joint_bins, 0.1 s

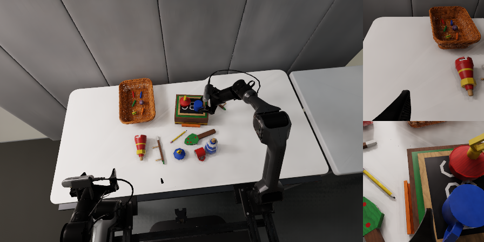R joints 3 123 -86 53 53 -102, 452 -117 129, 19 68 -71, 96 -28 -1, 66. L joints -4 -3 -26 7 60 -7, 112 308 265, 86 2 -52, 3 -100 2, 100. Camera -80 21 982, 47 -3 -88, -9 -100 -1

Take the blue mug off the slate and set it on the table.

130 131 127 130 126 128 169 128 128 128 128 128 128 255
